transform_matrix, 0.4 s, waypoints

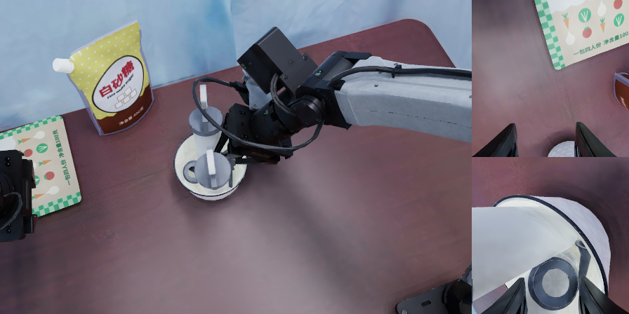R 327 -55 82, 14 56 -81, -22 -79 -58, 39. L 317 231 164, 24 -7 -97, 94 -23 24, 41. Camera 49 37 710, 39 -14 -91, -34 -94 0
right matrix: 0.966 -0.216 0.141 0.327 -0.258 -0.785 0.563 -0.055 -0.011 -0.580 -0.814 0.082; gripper: 0.039
left matrix: 0.241 0.941 0.236 0.317 0.971 -0.232 -0.065 0.231 -0.007 0.245 -0.970 0.164; gripper: 0.041

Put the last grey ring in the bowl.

right matrix: 0.955 -0.283 0.090 0.318 -0.286 -0.796 0.534 -0.080 -0.079 -0.535 -0.841 0.122; gripper: 0.029
left gripper: 0.040
